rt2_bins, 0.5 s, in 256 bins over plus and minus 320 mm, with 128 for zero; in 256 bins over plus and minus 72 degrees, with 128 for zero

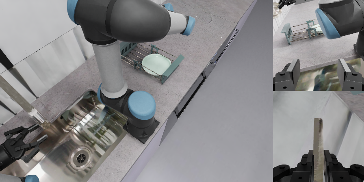R 388 -625 245, 81 33 -48, -54 72 -43, 11. L 233 38 227, -6 -98 -21, -97 10 -22, 45. Camera -211 6 856, 35 -45 -82, -79 -61 0

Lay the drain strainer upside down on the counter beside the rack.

0 90 60 94 80 114 129 255 128 128 128 128 128 128 119
